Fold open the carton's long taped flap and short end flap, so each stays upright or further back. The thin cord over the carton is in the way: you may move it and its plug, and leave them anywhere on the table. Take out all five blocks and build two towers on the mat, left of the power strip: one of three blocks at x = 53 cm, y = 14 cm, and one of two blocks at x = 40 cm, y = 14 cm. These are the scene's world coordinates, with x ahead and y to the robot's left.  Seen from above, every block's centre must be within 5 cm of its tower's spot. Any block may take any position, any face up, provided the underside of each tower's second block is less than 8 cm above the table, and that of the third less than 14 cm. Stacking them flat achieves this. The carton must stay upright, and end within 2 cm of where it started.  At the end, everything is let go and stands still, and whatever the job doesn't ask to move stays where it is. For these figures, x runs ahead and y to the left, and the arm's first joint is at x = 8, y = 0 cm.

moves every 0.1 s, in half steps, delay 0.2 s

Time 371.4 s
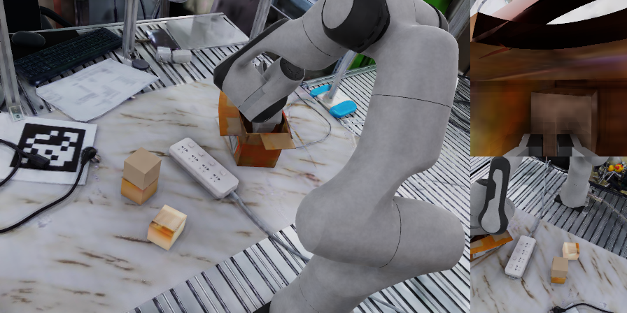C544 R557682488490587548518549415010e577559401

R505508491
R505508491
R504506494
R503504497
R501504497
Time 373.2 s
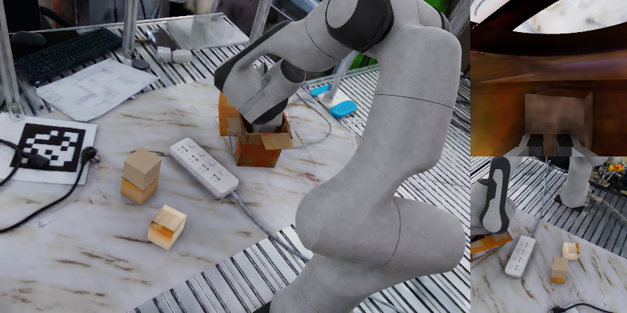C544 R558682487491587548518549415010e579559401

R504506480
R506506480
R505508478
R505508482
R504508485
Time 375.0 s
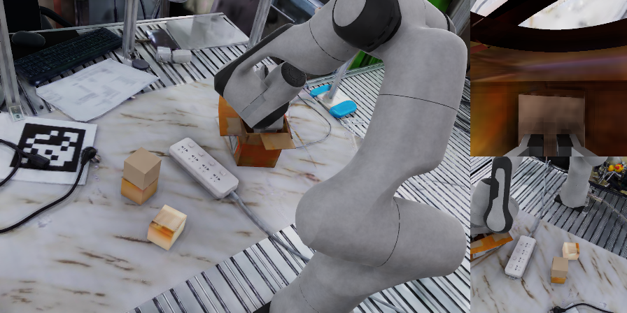C544 R558682485491587549519550415010e581558401

R503508488493500503540
R505516482491500504524
R504518485491500504512
R502514490493502503500
R500508500495502504500
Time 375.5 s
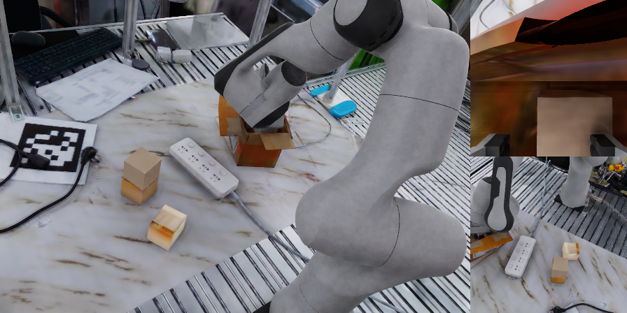C544 R558682483491587549519550416065e581558400

R500506504
R500500509
R499494512
R499492512
R497490512
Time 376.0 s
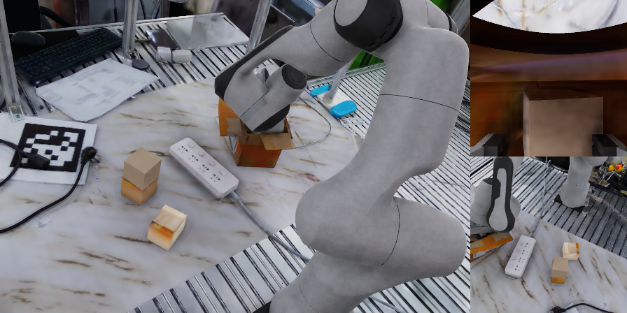C544 R559684482491588547518548414065e582558401

R499490512
R499492507
R499494503
hold
hold
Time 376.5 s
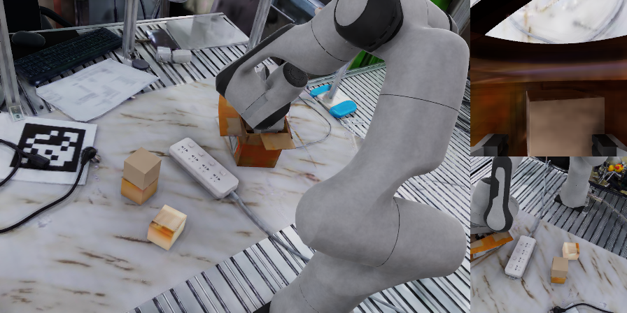C544 R559683484490587548517549414065e582558401

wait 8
R499502498503500501500
R499504498507500501500
R499506498509500500500
R502512499512500501500
R503516501507502501500
R503518505
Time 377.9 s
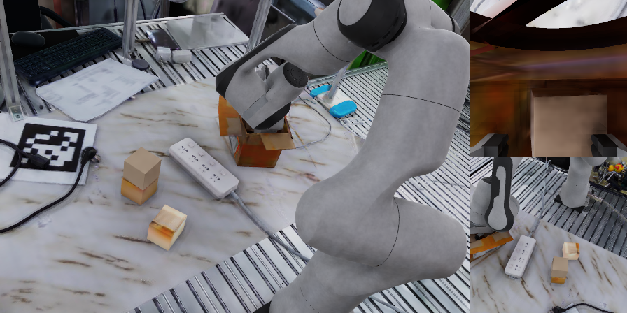C544 R558682484489586550518551416065e583558401

R500516509
R497510512
R496510515
R495510518
R496510520
R495510522
R495512522
R495512522
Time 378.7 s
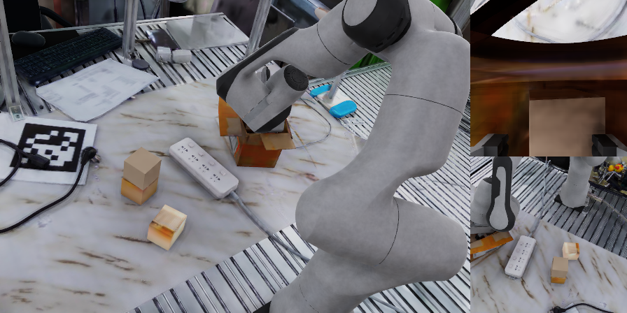C544 R559682484489586550517552416065e585559402

R494514520
R495516518
R496518515
R498518514
R498518514
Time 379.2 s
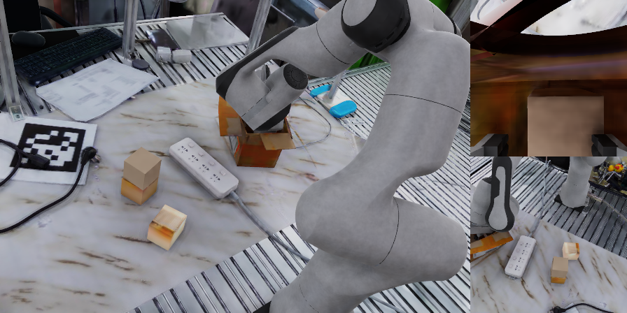C544 R558682485489585551517552417065e585559402

R498518514
R499518512
R500516509
R501516506
R502516504
R501516502
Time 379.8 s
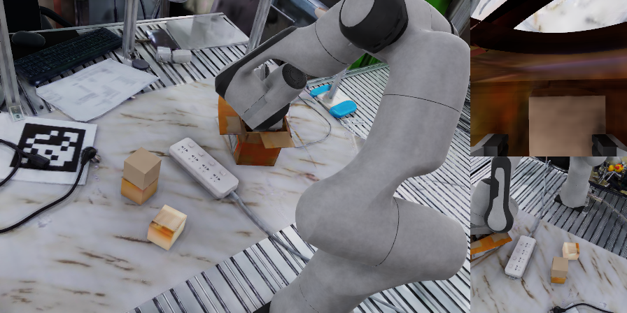C544 R558682486489585552517553417065e585560402

R502516499
R502516499
R502516499
R502516499
R502516499
R502516499
R502516499
R502510499
R502504499
R503500501
R503494501
R502488499
R502482499
R503478497
R503472492496500500500
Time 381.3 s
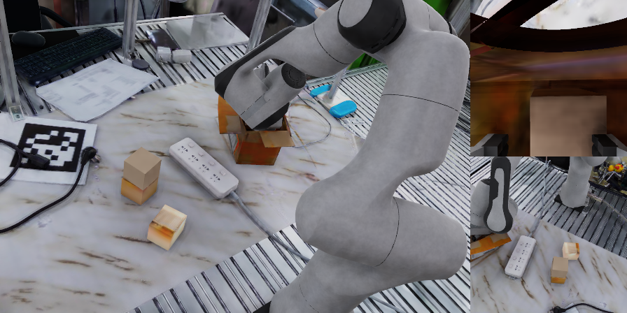C544 R557682487489585552518553417065e583560402

R506468484488500499500
R507464477483500497500
R505462478486500498500
R500458480492498497500
R499460483
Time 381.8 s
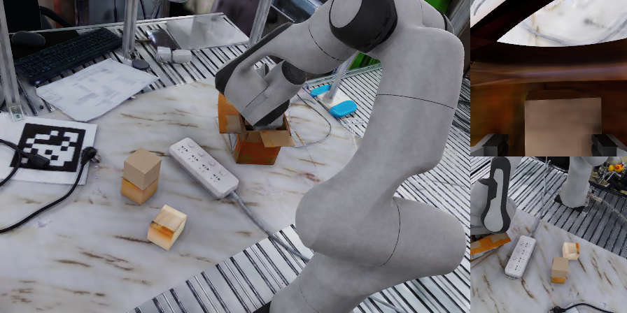C544 R558682487491588547517548414065e579559401

R503468483
R510472482
R510474482
R508472483
R503476483
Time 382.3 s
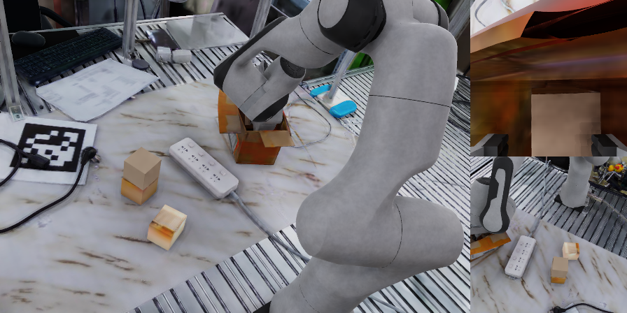C544 R558680487491588546517547413065e575556398

R501482484
R501492488
R501500493
R499506498
R497506503
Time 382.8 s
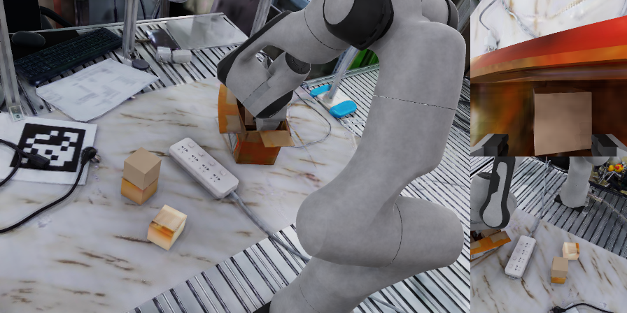C544 R558677484491588546518547413065e575553396

R498506505
R497504508
R497504508
R497504508
R497504508
R497504508
R497504508
R498512505498500501512
R498520505496500500512
R498526505493500499507
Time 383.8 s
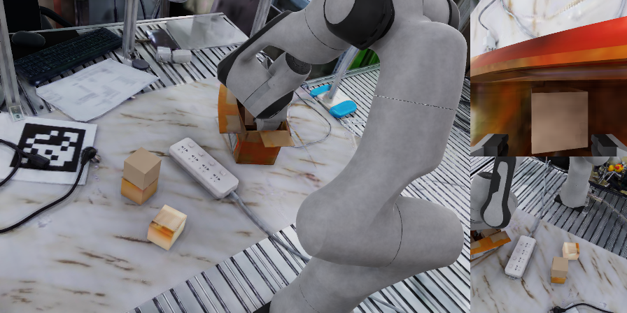C544 R558677484491589545518546413068e574552395

R500530504492502497500
R501530506492502497500
R499528507495504498500
R499524507
R502520508
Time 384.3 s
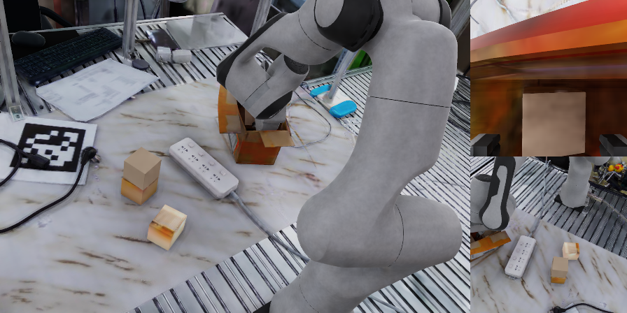C544 R558680484491591541520542412078e572554396

R502518510498506501500
R503518512
R503518512
R502518510
R502518510
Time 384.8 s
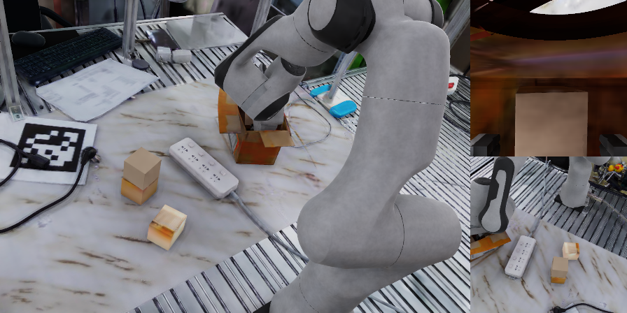C544 R557683485491591540520542411078e570556398

R502518510
R502514510
R503510507
R503508507
R504504505
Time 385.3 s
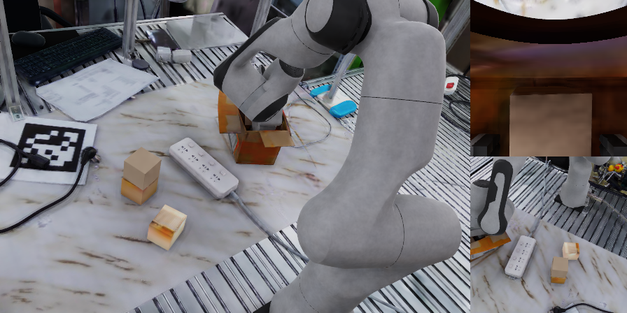C544 R557685485491591540520541411078e570558399

R504504505
R504504505
R504504505
R504504505
R502504504
hold
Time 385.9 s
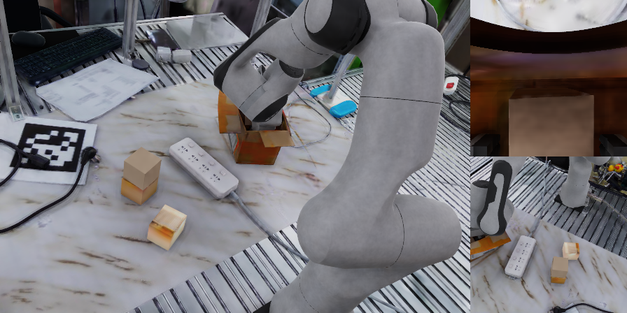C544 R558686486491591540518541411078e570558399

hold
R497500499499498498460
R497500499500498500460
R497500499500498500460
R499500498500500500460
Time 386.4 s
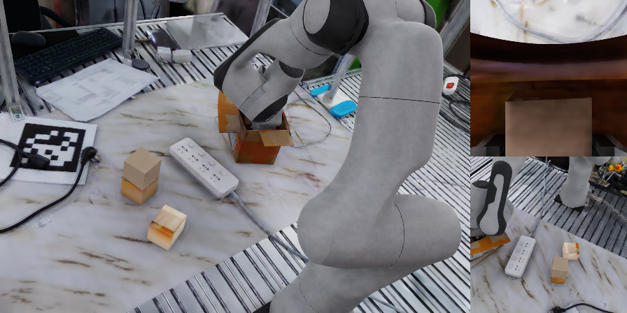C544 R558686486492591540518541411062e570558399

R500500500500500500460
R500500500500500500460
hold
hold
hold
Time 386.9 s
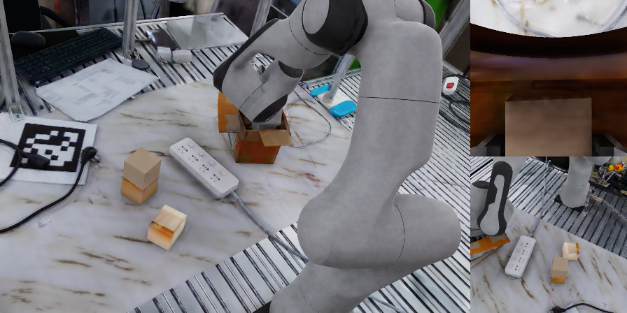C544 R558686486492591540518541411062e569558399

hold
R501496493
R503492488
R503488483
R505484478
R506472475
R505462473
R506436471
R506408471
R504370472
R501340469
R499364465
R499358459
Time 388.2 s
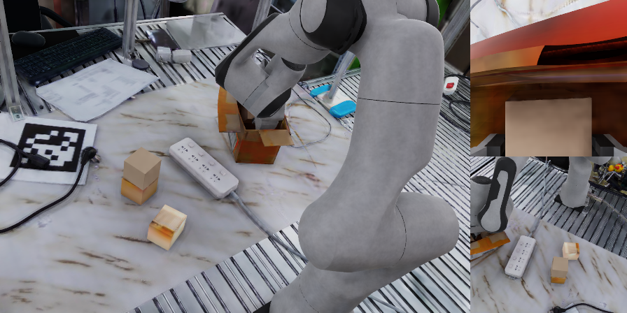C544 R559676487494591541519542411062e566552393

R503360454495498504490
R487362449493494503490
R464362442490492502490
R436396433488486503490
R417432426485484505490
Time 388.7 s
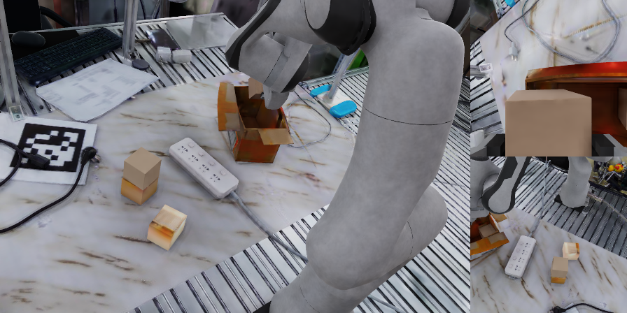C544 R557652486495591541522541411062e563541377

R411466427485482505490
R440484442486486504490
R444488445487486501490
R442486445487484500490
R429482442485482500490
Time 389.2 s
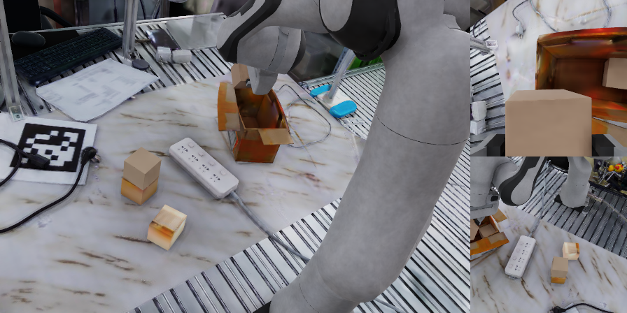C544 R541645479492594534530535411062e563536368

R444478451487486501490
R443476443487484501490
R446476435487482500490
R441478424484480499490
R455476435487484501490
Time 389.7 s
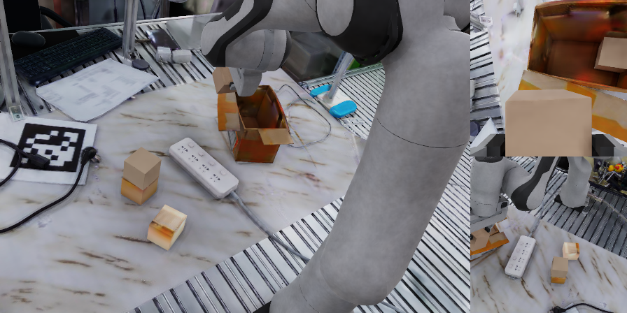C544 R529646471493596527540528413062e561535365

R460480424487484501490
R468484411487482500490
R469488395484478499490
R477486407486484502490
R483488400487484501490
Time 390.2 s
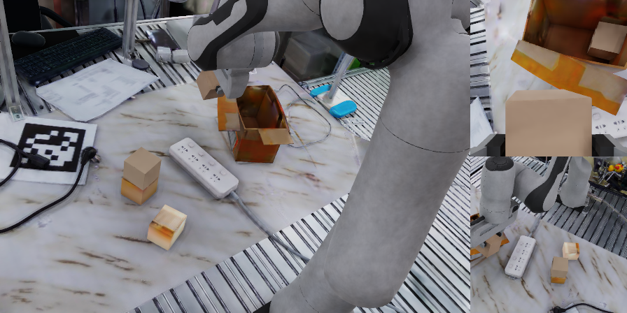C544 R520647462495598520550520416062e561534362

R490490392487482500490
R493492380486480498490
R495490399487484501490
R495488394487484501490
R496490392487484501490
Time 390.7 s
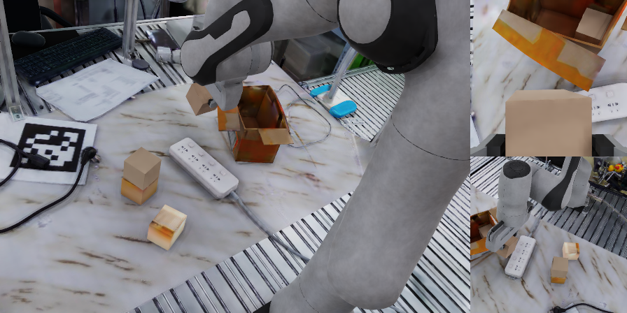C544 R516649448498599514559513421062e564532358

R495492379486482498490
R497490398487486501490
R495490394487484501490
R497490393488484499490
R497492383488480497490
